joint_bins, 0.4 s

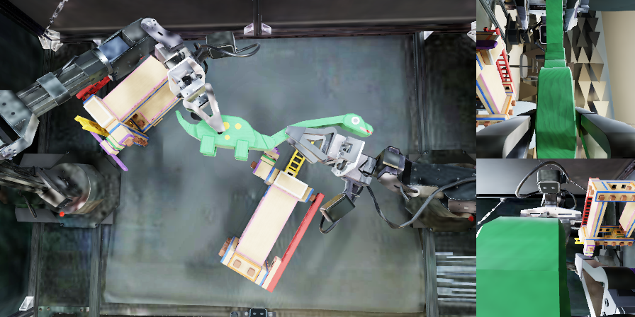R joints -5 -21 49 31 -34 -117, 92 -54 306, 35 94 1, 1 1 -100, 46. L joints 46 11 12 -88 96 21, 100 67 320, -79 -61 1, 1 0 100, 34. Camera -6 5 862, 10 6 -99, 0 -100 -6

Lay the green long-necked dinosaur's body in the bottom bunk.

129 128 128 129 128 127 11 128 128 128 128 128 128 0
